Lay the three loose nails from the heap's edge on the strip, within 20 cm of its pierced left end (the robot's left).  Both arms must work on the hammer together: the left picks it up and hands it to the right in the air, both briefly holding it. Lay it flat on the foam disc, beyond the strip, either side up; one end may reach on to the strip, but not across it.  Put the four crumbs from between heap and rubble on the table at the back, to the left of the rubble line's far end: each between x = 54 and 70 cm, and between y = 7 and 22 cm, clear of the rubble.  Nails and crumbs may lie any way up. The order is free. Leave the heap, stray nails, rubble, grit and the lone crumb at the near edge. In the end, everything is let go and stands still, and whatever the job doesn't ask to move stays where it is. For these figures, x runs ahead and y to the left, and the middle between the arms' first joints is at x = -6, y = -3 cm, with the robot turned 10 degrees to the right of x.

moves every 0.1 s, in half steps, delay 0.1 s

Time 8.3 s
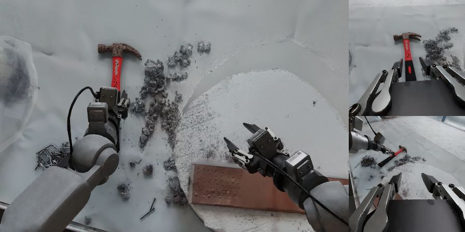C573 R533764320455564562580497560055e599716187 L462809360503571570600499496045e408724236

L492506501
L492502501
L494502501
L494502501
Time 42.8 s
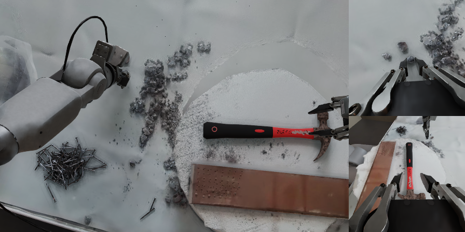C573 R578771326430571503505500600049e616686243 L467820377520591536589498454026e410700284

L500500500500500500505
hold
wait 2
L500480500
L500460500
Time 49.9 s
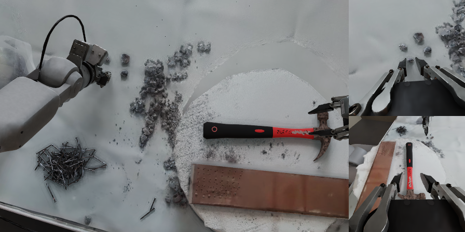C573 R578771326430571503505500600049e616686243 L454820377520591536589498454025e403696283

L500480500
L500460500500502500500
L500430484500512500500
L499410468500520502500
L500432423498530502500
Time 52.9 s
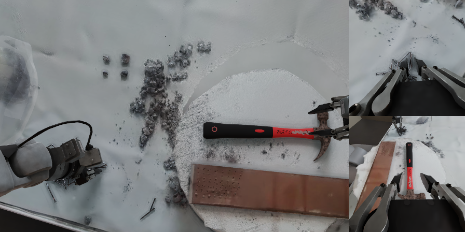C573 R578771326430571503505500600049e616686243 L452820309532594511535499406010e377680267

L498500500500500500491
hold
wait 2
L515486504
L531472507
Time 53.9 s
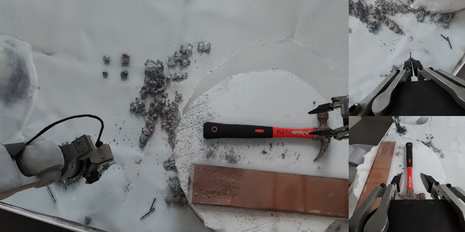C573 R578771326430571503505500600049e616686243 L461806308529595512542499409003e375677266

L621382473501478496498
L633400469501476496498
L656434462501476494498
L659458465501476496498
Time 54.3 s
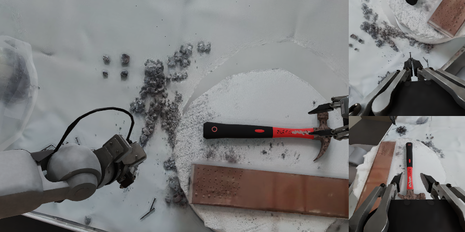C573 R578771326430571503505500600049e616686243 L486785303526595520561500421003e383684270

L663480465500478498498e627604559
L663492465499478496498e644598553
L655500470500480498498
L651502471500480500498
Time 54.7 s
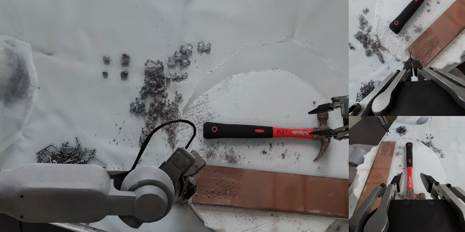C573 R578771326430571503505500600049e616686243 L517783297523594524573499432003e407702279

L637508473500484500498
L624514477498486498498e635530520
L577534486498492500498e590504523
L544546499
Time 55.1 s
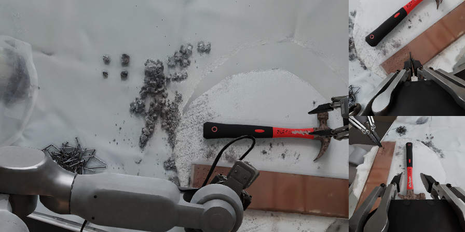C573 R578771326430571503505500600049e616686243 L542785292523594525579497439003e431712282

L512546502
L504534497
L502516498e506490513
L501506496e506488515
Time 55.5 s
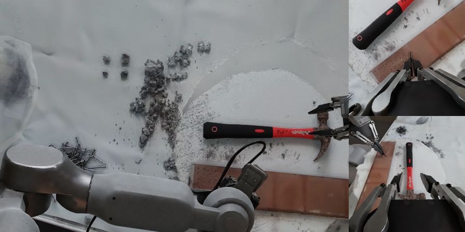C573 R578771326430571503505500600049e616686243 L543792292521594526579499439003e436712283

L504496501
hold
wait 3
L502500500500500500514
L500500500500500500514
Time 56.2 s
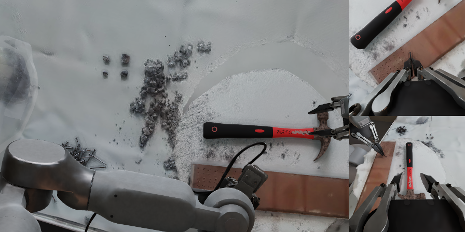C573 R578771326430571503505500600049e616686243 L543792292521594526579499439005e437710285

L500500500500498500512
hold
hold
hold
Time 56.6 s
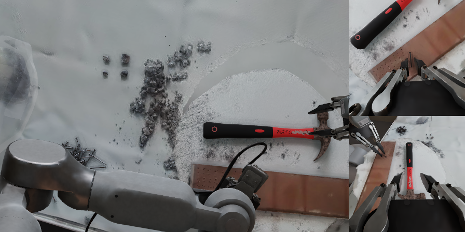C573 R578771326430571503505500600049e616686243 L543792292521594526580499439016e437710285

hold
L498480500500498500500
L496458501500494500500
L469448509502482498500
L438452520502470498500e454486505
L391476525500456498500e424490491
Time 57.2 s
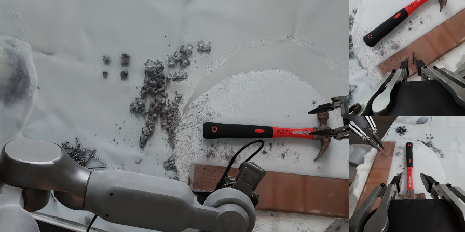C573 R578771326430571503505500600049e616686243 L536785294517594528587499451016e432710284

L367490533500448498500
L351504533500440500500
L357502532500434500500
L363504529498434500500
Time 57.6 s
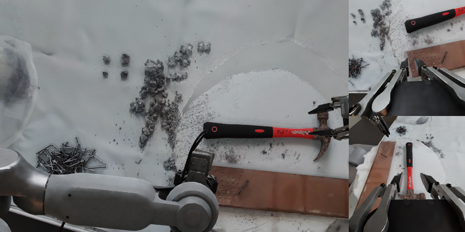C573 R578771326430571503505500600049e616686243 L508784301504594534600499491016e416706281

L365504531500434500500
L370510536502434502500e443438527
L374520538502436502500
L374546534500434502500
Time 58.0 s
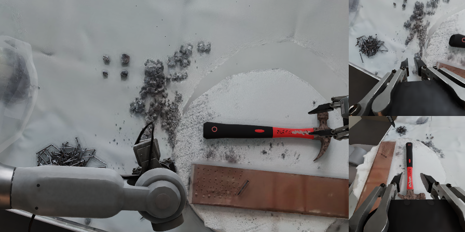C573 R578771326430571503505500600049e616686243 L481787307489594531592498539016e403700279

L369566532500432502500
L377582529500438502500
L383590530500444502500
L410588522500458502500
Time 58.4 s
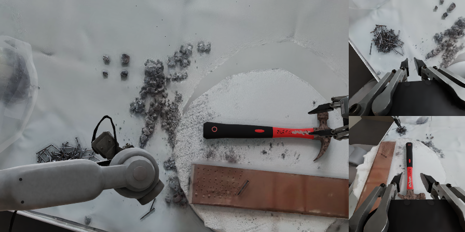C573 R578771326430571503505500600049e616686243 L458802312477595523567498574016e397701273

L434582516501468504500
L466562505498480502500e515540463
L486546502500488500500e517538465
L495524497500492500500
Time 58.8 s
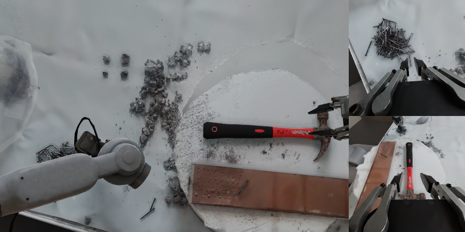C573 R578771326430571503505500600049e616686243 L450814315472594520555499583016e397705268

L496508499
hold
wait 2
L500508502500496500500
L502516502500492500500
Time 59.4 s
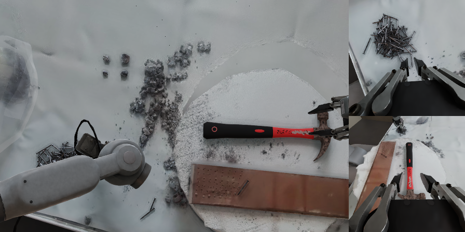C573 R578771326430571503505500600049e616686243 L449816314472594519553499585016e399708265

L502522502
L502526498
L499516496e507516479
L499506496e503512481
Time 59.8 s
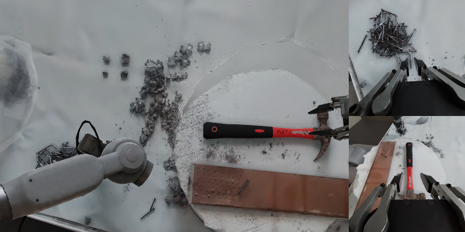C573 R578771326430571503505500600049e616686243 L450820315471594518550499586016e401710265

L501502496
hold
hold
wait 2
L500502498500500500484
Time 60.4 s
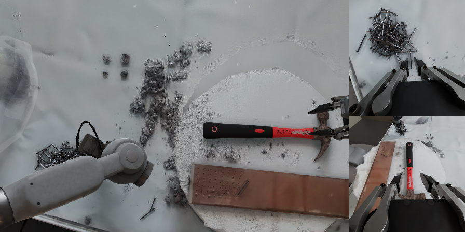C573 R578771326430571503505500600049e616686243 L450820315471594518550499586016e401711263

L500502498500500500484
L500500500500500500491
hold
hold
